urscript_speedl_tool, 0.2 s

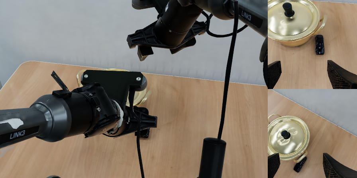R 50 375 615, -23 83 50, 92 2 38, 70. L -28 485 508, 14 74 66, 99 -6 -15, 77. Camera 590, 0 62 79, 100 0 0

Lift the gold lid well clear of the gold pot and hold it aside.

speedl(in_tool([0.036, -0.056, 0.079, 0.07, -0.16, -0.11]), a=5) # right
rq_move(78) # right
speedl(in_tool([0.002, 0.032, 0.039, 0.09, -0.16, -0.03]), a=5) # left
rq_move(60) # left
